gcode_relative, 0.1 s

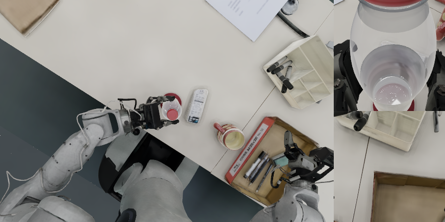R 462 -240 203, 83 14 -54, 17 -99 0, 120. L 292 163 177, 70 -67 -26, -69 -72 0, 68. Camera 357 239 803, -13 -9 -99, 58 -82 0

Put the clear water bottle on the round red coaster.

T2 G91 G1 X0.0 Y-0.5 Z-6.8 A0.0 B0.0 C0.0 S28.4
